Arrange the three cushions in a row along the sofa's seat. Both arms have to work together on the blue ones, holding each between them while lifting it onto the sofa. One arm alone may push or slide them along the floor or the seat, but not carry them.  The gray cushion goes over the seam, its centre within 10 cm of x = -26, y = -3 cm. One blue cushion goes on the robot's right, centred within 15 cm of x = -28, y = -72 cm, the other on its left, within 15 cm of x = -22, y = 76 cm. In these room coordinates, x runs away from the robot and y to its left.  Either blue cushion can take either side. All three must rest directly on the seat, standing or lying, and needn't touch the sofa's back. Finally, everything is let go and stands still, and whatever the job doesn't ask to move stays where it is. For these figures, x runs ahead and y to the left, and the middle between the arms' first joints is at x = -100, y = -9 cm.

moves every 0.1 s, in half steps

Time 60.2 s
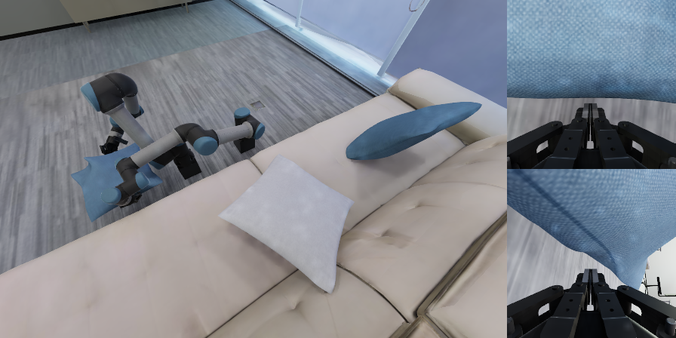C557 R242754430481532407471408474002 L320757355476592530576499565001

R414400410500470497499 L455384522515472518499
R410392405500468497499 L454374524516470519499
R411388401500468497499 L452366523515468520499
R412386399500468497499 L454364524517468521499
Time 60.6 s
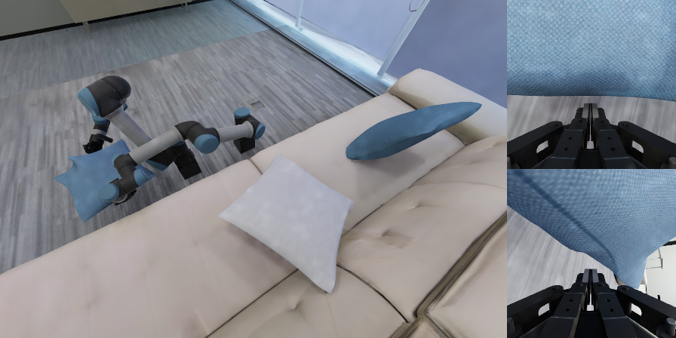C557 R230741421492532406475408471002 L317745356467589531567499575001

R428382398500470497499 L461358521516470523499
R442378398500470497499 L470352518514472522499
R462368400501472496499 L484342513514476522499
R481362401499474494499 L496334509512478521499
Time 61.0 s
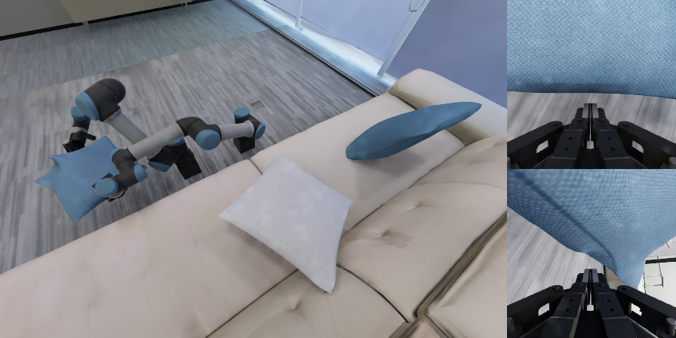C557 R221725410502532405479408468002 L315730357456585531556499583001

R497356403499474494499 L507326505512480521499
R508350405499476494499 L513322502509480521499
R515346405501476496499 L516320502509482521499
R519342406501476496499 L519318501509482521499
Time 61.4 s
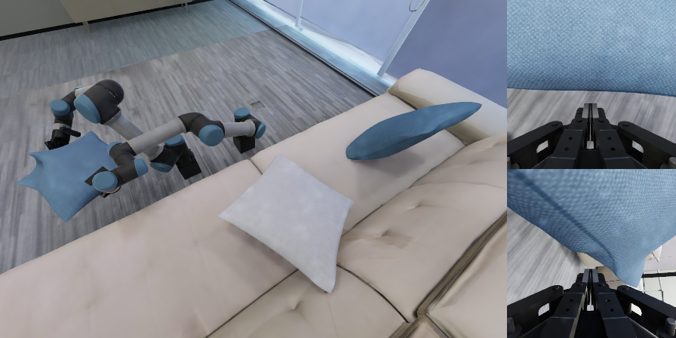C557 R219707399511532406481408467002 L318712355448580530548499588001

R527350399500476497499 L527326497508482520499
R534358392500474497499 L533334494506480519499
R551380379500474497499 L548356485506480516499
R564400367501472498499 L560374477502478514499
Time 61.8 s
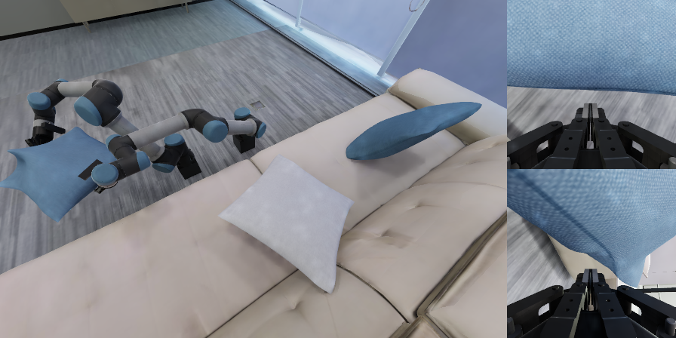C557 R221690388519532407484408465002 L324694352441576527540499592001

R577420356501472498499 L571398469502478511499
R587434348501470498499 L580414463501476508499
R595444344501470498499 L582424460501476506499
R599450342501470498499 L586432458499476504499
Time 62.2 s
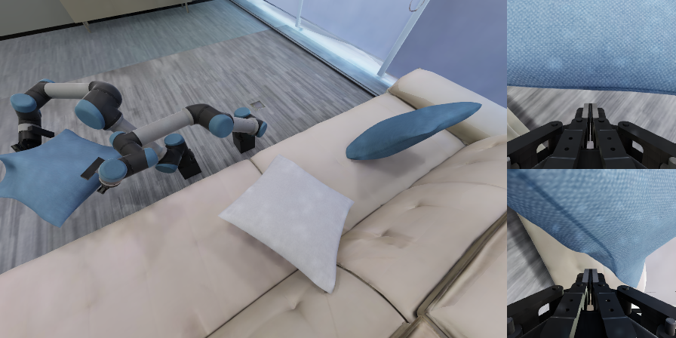C557 R229681371529532410488408464002 L334685347436574521530499595001

R602454342501470498499 L584436457499478504499
R605456344502470497499 L585438455499478504499
R608462343502472497499 L584446454498478503499
R610466343502472497499 L585452452498478503499
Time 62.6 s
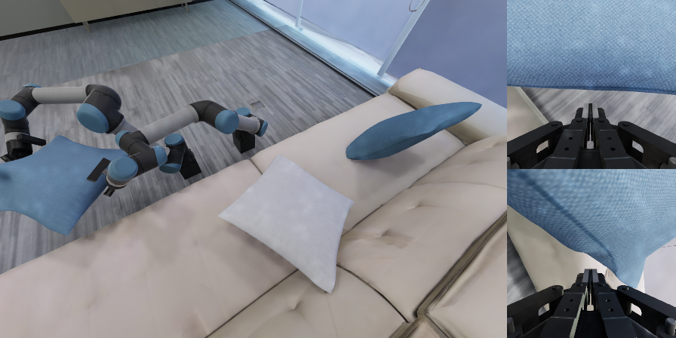C557 R238677352539532414492408462002 L346679340434574514520499598001

R612478341501472498499 L584464449497478500499
R614486341501472498499 L584474447497478500499
R617496340501472498499 L583484444498478499499
R617504340501472498499 L582490443498478499499
